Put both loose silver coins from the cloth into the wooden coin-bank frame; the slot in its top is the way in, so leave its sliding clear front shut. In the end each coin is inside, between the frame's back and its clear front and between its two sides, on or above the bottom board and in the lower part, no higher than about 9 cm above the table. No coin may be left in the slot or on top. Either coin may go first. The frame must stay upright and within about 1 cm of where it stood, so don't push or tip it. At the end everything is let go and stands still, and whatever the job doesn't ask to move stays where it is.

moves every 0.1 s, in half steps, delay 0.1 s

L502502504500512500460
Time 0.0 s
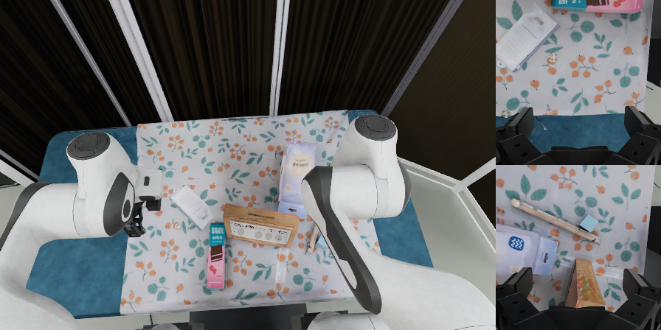C562 R554696325501600496505496400085e560608210 L429696317497600496505496400085e436608202

L503502508500524500460
L507514517500548498460
L510524527500568498469
L509546535500582498478
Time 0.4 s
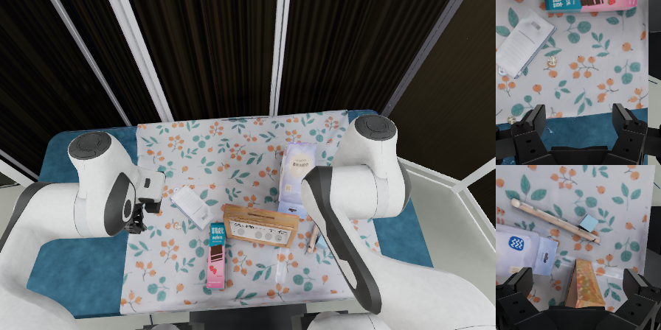C562 R554696325501600496505496400085e560608210 L430696318498600496492496400059e435608203

L509564539500588498487
L507588537500590498500
L507604533500590498500
L507620531500590498500
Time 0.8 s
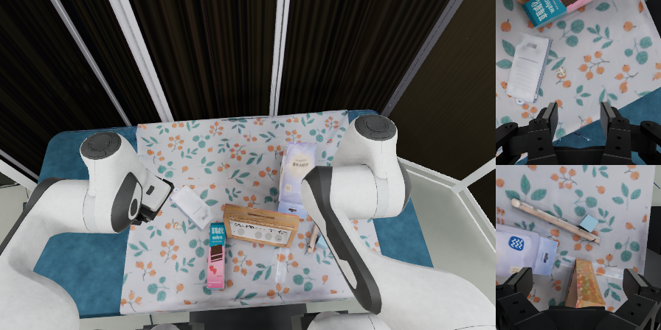C562 R554696325501600496505496400085e560608210 L432703323498600498451497413041e431606209

L508628529500592498500
L506638525500592500500
L506646523500592500500
L504656520500592500500
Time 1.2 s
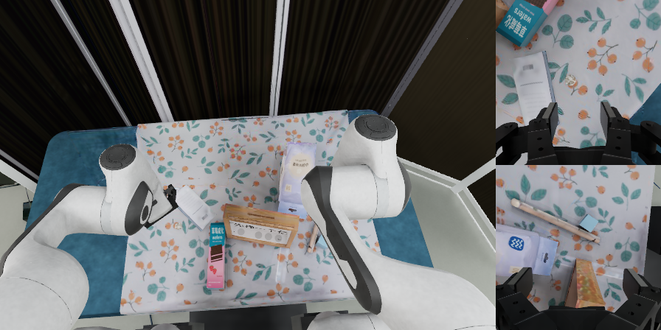C562 R554696325501600496505496400085e560608210 L433720327499600500418499442041e428602222

L502662518500592500500
L499656514500578500500
L497648512498564502500
L499624508498540500500
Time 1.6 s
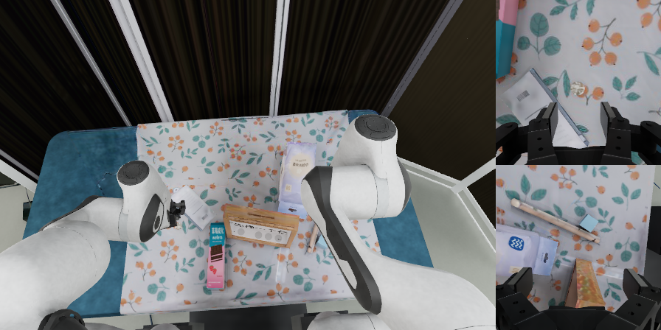C562 R554696325501600496505496400085e560608210 L434741329500600501402500481041e429601241

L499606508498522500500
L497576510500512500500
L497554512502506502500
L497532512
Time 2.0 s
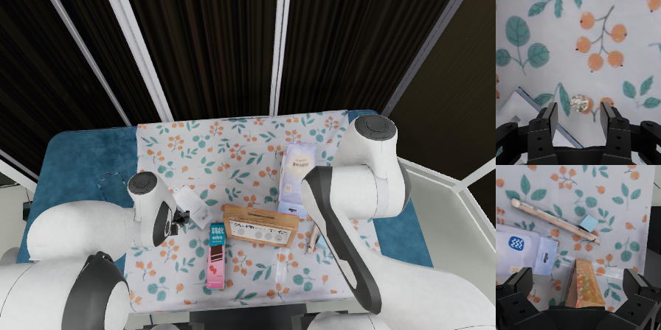C562 R554696325501600496505496400085e560608210 L434755329500600499400500494041e434603258

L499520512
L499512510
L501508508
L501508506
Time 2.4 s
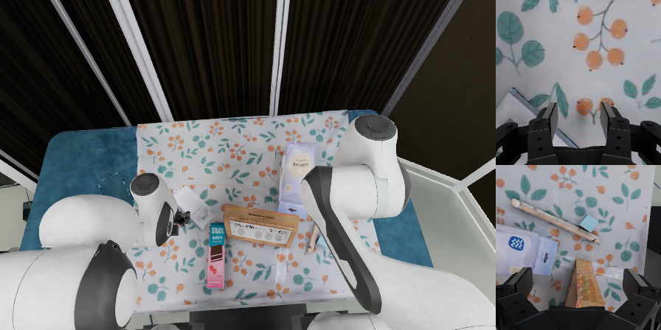C562 R554696325501600496505496400085e560608210 L434757330499600499400499494041e435604261

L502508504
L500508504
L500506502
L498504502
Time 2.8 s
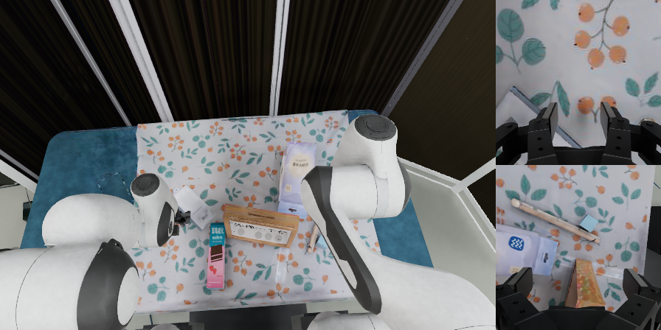C562 R554696325501600496505496400085e560608210 L435758330499600500400499495041e436605262

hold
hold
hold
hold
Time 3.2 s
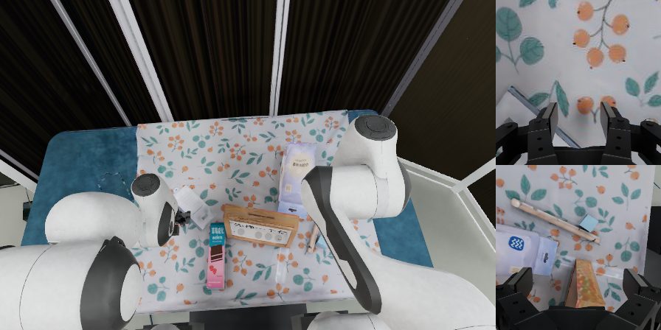C562 R554696325501600496505496400085e560608210 L434759330499600500400499495041e436605263

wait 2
L486494503
L469490509
L436488519
L409486528
L397492529
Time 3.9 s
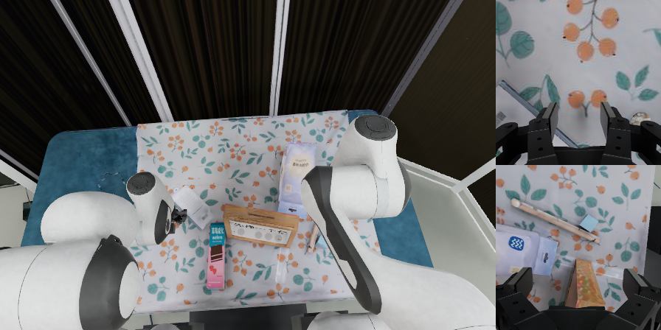C562 R554696325501600496505496400085e560608210 L430757332499600502400499495041e435605263

L398500525
L416508519494500499500
L435514515492500497500
L457514508492500497500
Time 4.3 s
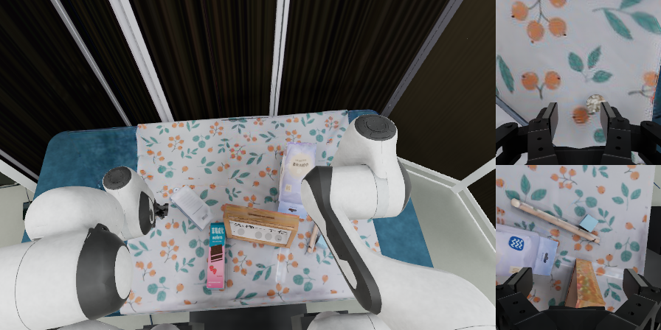C562 R554696325501600496505496400085e560608210 L415756337499600503400499495041e432606265

L471512506492500497500
L486508501492500497500
L496506500494500498500
L500502496494500498500
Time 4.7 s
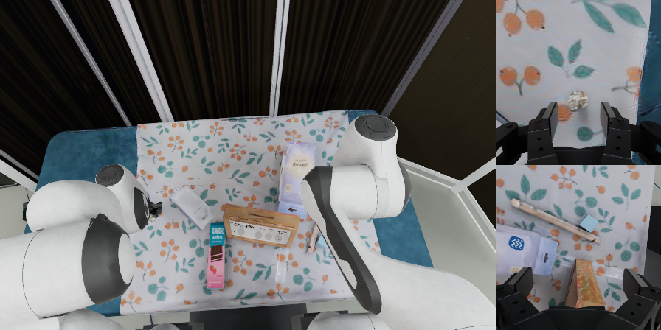C562 R554696325501600496505496400085e560608210 L410758339498600502400499495041e432607269

L501502494494500498500
L502500494494500498500
L502500494494500498500
hold
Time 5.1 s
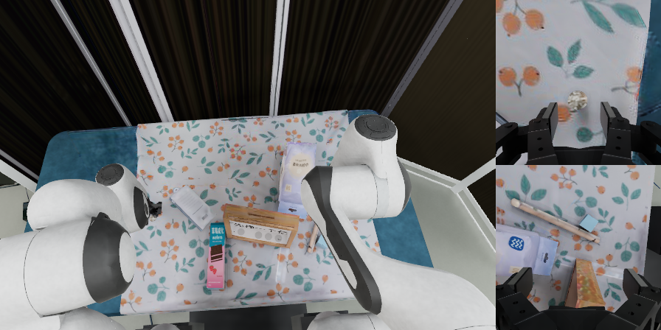C562 R554696325501600496505496400085e560608210 L410758338499600501400499495041e432607269

hold
hold
hold
hold
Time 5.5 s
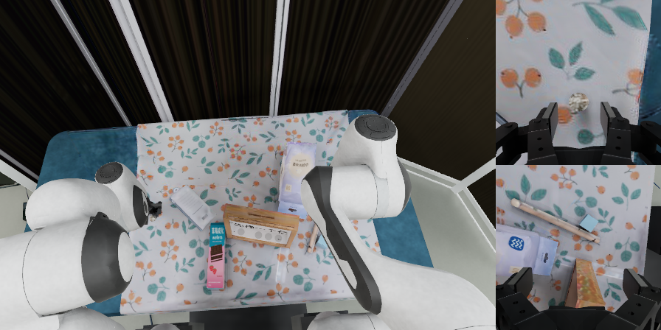C562 R554696325501600496505496400085e560608210 L411758338500600500400500494041e432607269

hold
L498516498
L498528498
L496538498
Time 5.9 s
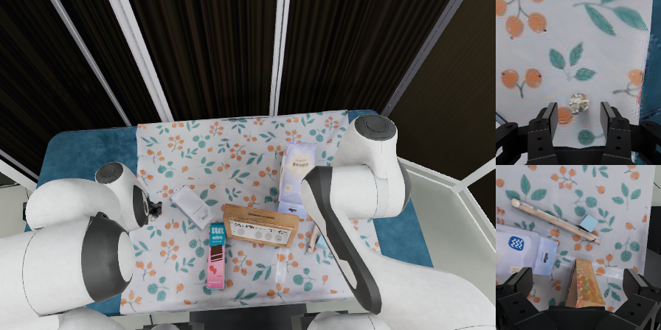C562 R554696325501600496505496400085e560608210 L411759338500600499400500495041e432608270

L496534502
L495532508
L497528510e488516529
L497526512506498501500e484514527
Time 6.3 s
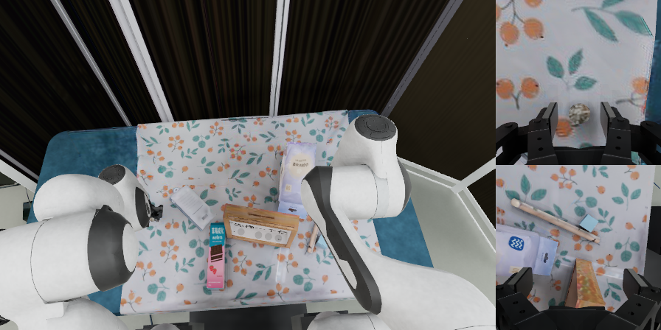C562 R554696325501600496505496400085e560608210 L411763336500600497400500496041e431609273

L495522510506498501500
L491520509506498502500
L493520509506500504500
L495518510506500504500
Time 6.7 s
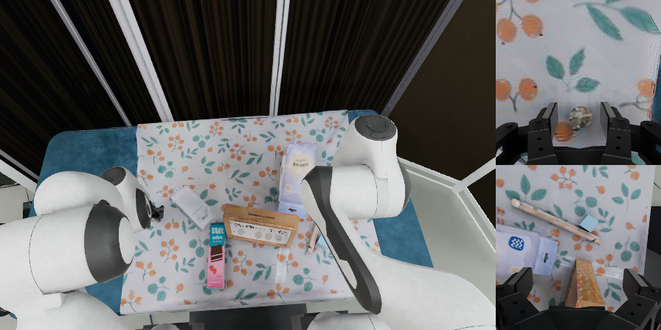C562 R554696325501600496505496400085e560608210 L411766337501600497400501495041e429611276

L495516510506500504500e485510515
L495514508506500502500e481508510
L493510507506498502500
L491506507506496502500
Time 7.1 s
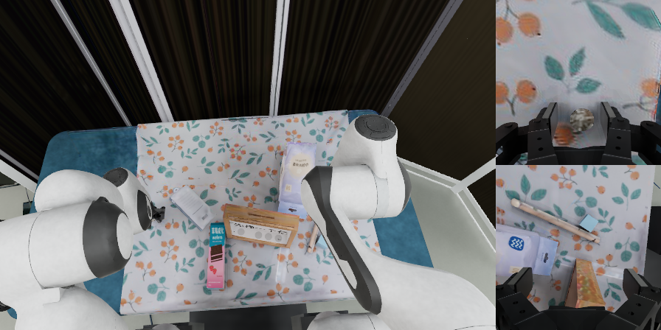C562 R554696325501600496505496400085e560608210 L411768337501600497400501497041e428612277

L495504508506496504500
L497504510506496504500
L499504510506496504500
L499504506
